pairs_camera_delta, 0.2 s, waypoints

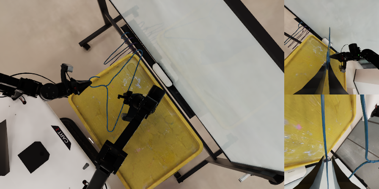R -69 2 1269, -53 -27 80, -78 -22 -59, 20. L -223 -48 1163, 85 -27 45, 52 29 -81, 5. Camera 1304, 0 -21 -98

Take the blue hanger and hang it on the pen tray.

R: position x=+2 y=+1 z=+0 rotation rx=-0.2 ry=+0.1 rz=+0.1 grip=+1 | L: position x=+0 y=+0 z=+0 rotation rx=+0.1 ry=+0.0 rz=+0.0 grip=-5
